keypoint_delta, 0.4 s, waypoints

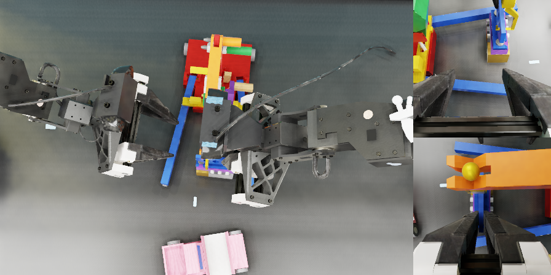R 22 697 164, -51 86 4, 10 1 99, 4. L -67 707 201, 83 55 -11, -12 -1 -99, 50. Camera 780, -1 96 27, 100 1 0

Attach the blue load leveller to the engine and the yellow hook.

R500505500501500504500500495 L500500500499500496501500504
